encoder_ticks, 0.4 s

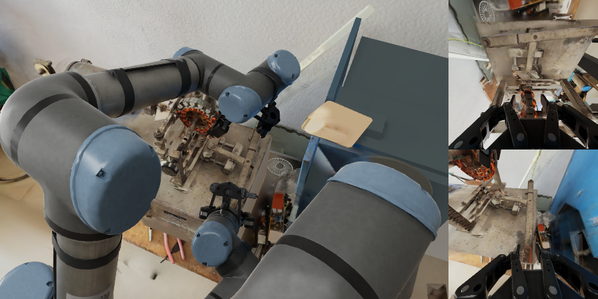R joints -18 -107 -146 5 56 54, 397 32 39, 63 13 -77, 20 -98 0, 38. L joints -102 -114 -93 -73 121 72, 570 158 145, -2 53 -85, -100 -5 0, 62. Camera -37 -144 951, 54 24 -81, 41 -91 0
1848,833,391,2101,2686,2658,38,883,756,990,1222,3424,2863,62

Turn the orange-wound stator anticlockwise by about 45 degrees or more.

1843,822,394,2111,2689,2654,38,886,753,988,1221,3424,2861,22
